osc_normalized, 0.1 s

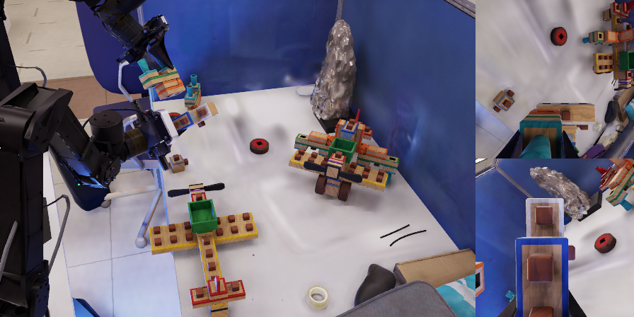R 377 15 156, 96 29 -2, 18 -65 -74, 31. L 382 116 249, 56 -28 -78, 57 -55 61, 31. Camera 161 -819 740, 31 71 -63, 92 -40 0

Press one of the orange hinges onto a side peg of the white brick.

[-0.004, 0.002, -0.001, 0.000, 0.000, 0.000, 1.00, 0.000, 0.000, 0.000, 0.000, 0.000, 0.000, 1.00]
